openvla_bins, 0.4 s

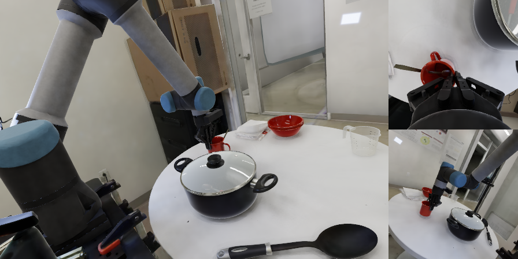R 67 71 912, 24 91 33, -67 40 -62, 5. Camera 467, -24 -91 -33

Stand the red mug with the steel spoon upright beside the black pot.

128 128 128 128 128 128 0
